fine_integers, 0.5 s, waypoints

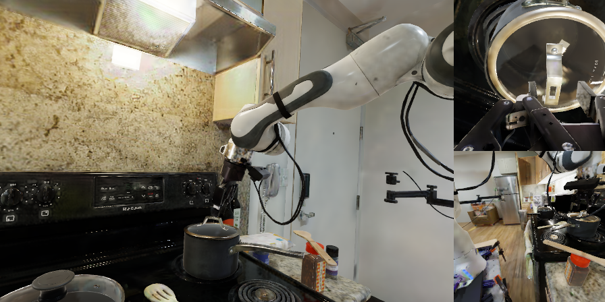R 692 -126 244, 29 4 -96, -11 99 0, 48. Camera 350 513 417, 45 -89 3, -89 -45 6
69190,-12591,24378,-1595,28427,292,4837

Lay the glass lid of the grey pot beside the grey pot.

70826,-12305,21639,-1609,28204,238,4814
